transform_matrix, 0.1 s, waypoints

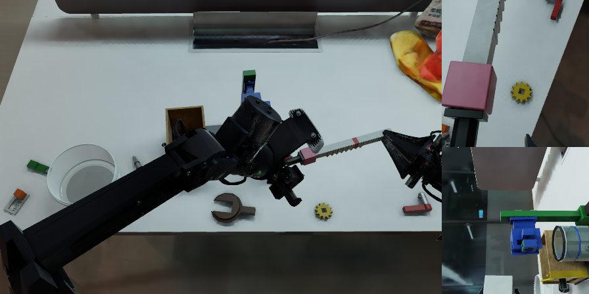R 402 -287 234, 68 73 -7, -4 -6 -100, 14. L 334 -110 229, 30 -65 -70, -88 -48 7, 38. Camera -4 -5 852, 51 4 -86, 6 -100 0
right matrix: 0.729 -0.044 0.683 0.402 -0.684 -0.056 0.727 -0.287 0.006 -0.997 -0.071 0.234; gripper: 0.014
left matrix: 0.376 -0.876 0.303 0.334 -0.591 -0.478 -0.650 -0.110 0.714 0.065 -0.697 0.229; gripper: 0.038

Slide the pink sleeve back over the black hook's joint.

right matrix: 0.782 -0.038 0.622 0.393 -0.623 -0.051 0.781 -0.272 0.002 -0.998 -0.063 0.236; gripper: 0.000
left matrix: 0.349 -0.894 0.280 0.331 -0.583 -0.441 -0.682 -0.119 0.734 0.075 -0.675 0.232; gripper: 0.040
